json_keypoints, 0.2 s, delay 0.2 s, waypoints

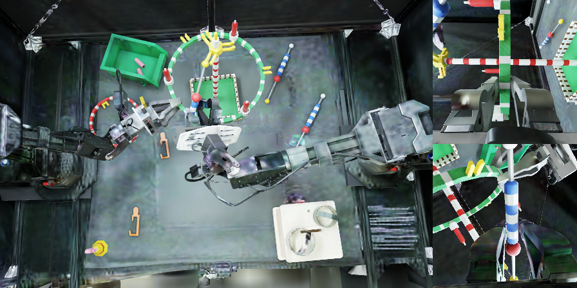R 79 60 292, 77 41 -48, -17 87 47, 12. L 132 104 193, 56 -83 1, -1 -1 -100, 14. Camera -165 19 1052, 21 -1 -98, -4 -100 0
{"right": {"points": [-14.2, 10.3, 349.6, 81.4, 45.9, 284.3, 76.0, 73.8, 299.6]}, "left": {"points": [65.1, 203.6, 192.5, 132.2, 104.0, 176.4, 132.3, 104.4, 210.2]}}

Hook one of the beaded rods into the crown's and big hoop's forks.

{"right": {"points": [-2.7, 4.9, 349.5, 92.1, 44.7, 286.7, 88.9, 62.0, 296.1]}, "left": {"points": [65.0, 203.7, 192.1, 132.2, 104.2, 183.4, 132.3, 104.5, 203.4]}}
